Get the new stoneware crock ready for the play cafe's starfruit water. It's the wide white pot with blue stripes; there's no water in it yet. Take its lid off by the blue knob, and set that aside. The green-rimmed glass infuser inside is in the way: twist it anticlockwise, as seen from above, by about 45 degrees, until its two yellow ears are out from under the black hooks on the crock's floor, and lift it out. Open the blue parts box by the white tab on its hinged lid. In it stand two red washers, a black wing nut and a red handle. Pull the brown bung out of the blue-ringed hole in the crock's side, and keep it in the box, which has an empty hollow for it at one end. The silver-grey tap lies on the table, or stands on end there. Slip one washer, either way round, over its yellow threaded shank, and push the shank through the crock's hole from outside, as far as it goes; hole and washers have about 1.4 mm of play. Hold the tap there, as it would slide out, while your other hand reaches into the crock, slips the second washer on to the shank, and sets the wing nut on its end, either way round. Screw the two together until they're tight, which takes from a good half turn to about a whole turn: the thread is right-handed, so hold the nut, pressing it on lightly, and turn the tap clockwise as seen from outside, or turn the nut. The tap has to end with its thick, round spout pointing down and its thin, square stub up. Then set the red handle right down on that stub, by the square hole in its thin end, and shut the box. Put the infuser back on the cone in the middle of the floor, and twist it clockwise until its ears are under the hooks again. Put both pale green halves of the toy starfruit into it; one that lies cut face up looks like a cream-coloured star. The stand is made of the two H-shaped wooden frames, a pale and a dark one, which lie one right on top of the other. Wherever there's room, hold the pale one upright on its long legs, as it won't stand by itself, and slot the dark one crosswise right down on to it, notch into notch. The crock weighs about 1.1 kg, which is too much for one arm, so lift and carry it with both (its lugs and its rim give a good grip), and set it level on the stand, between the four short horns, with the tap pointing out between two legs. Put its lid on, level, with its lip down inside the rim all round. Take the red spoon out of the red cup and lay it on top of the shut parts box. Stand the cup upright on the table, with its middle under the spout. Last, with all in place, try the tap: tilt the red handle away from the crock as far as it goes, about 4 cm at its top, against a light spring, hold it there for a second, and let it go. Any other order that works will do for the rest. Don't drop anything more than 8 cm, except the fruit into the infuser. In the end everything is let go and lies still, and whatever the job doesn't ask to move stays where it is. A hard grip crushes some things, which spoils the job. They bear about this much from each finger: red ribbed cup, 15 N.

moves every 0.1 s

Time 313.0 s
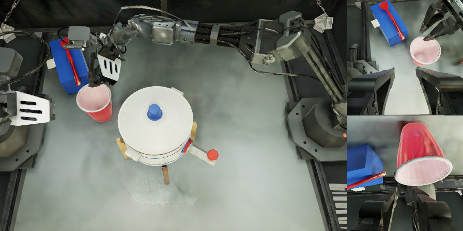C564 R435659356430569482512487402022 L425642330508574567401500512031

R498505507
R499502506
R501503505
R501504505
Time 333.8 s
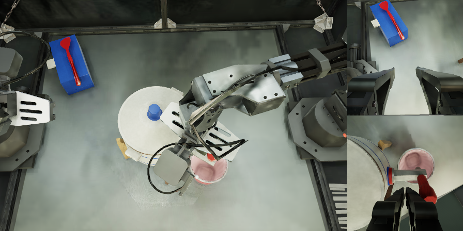C564 R510644297498600498580501440000 L425642330508574567401500512031

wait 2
R503500499
R505500498
R510500494
R514500491
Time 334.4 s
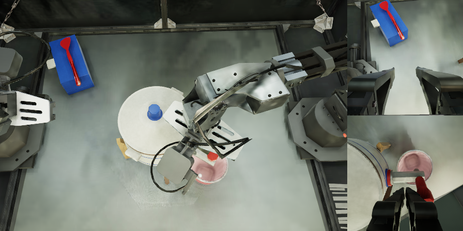C564 R512644297498600498580501440000 L425642330508574567401500512031

R516500487
R515501486
R513502487
R509502489
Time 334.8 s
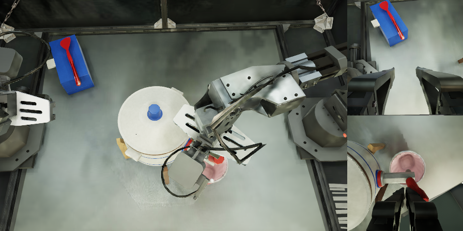C564 R516643295497600498580501439000 L425642330508574567401500512031

R508502490
R508503491
R509503490
R508503490
